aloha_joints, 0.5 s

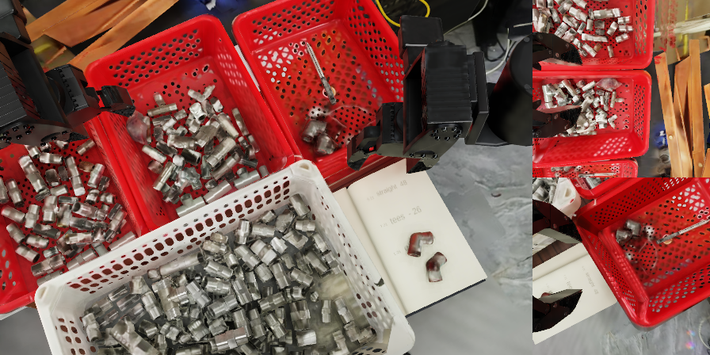R joints -78 -57 89 -112 -160 20 -77, 396 -183 119, 7 2 -100, -22 -98 -3, 45. L joints -60 54 -54 -101 149 34 78, 502 208 185, 31 -12 -94, 25 -95 21, 31. Camera 164 31 806, 33 -5 -94, -16 -99 0
[-1.051, 0.948, -0.949, -1.764, 2.599, 0.590, 1.365, 0.38, -1.369, -0.994, 1.553, -1.958, -2.785, 0.353, -1.342, 0.54]

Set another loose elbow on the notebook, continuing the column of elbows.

[-1.051, 0.948, -0.949, -1.764, 2.599, 0.590, 1.365, 0.39, -1.400, -0.745, 1.551, -1.571, -2.834, 0.447, -1.322, 0.55]
